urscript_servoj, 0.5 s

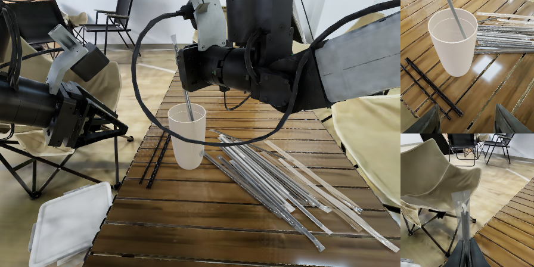R joints 45 109 76 24 0 0, 412 103 262, 70 70 -14, 71 -70 0, 5. L joints -5 58 45 -31 32 27, 277 195 204, 56 -58 -59, -72 -70 1, 44. Camera 10 16 387, 80 11 -59, 12 -99 -2
servoj([0.7822, 1.8954, 1.3289, 0.4273, -0.0056, 0.0028]) # right
rq_move(243) # right
servoj([-0.0899, 1.0101, 0.7849, -0.5458, 0.5617, 0.4643]) # left
rq_move(140) # left

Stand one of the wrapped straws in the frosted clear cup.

servoj([0.7836, 1.9792, 1.1856, 0.7495, -0.0124, -0.0038]) # right
rq_move(249) # right
rq_move(138) # left
